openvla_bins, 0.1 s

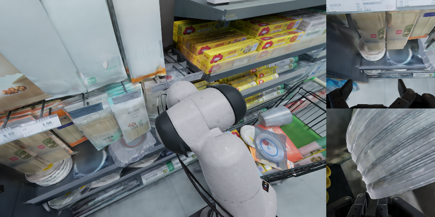R 24 -22 1000, -45 -42 79, -84 -10 -54, 18. L -510 248 388, -19 24 95, 92 -30 26, 89. Camera 856, -1 -68 -74

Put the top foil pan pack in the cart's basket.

131 124 121 128 128 128 0 128 128 128 128 128 128 254
